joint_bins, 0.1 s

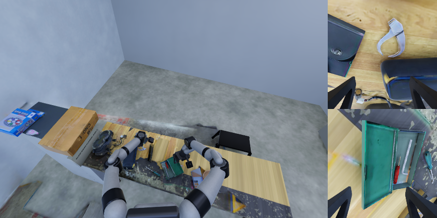R joints -72 41 -84 -79 -84 -61 10, 386 -159 98, -15 31 -94, -38 86 34, 70. L joints -62 16 -68 -59 -27 28 -74, 574 156 79, 8 25 -97, -99 17 -3, 69. Camera -70 -44 1184, 68 -2 -73, -4 -100 -2

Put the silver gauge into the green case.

128 128 128 128 128 128 128 201 128 128 127 127 129 130 128 199
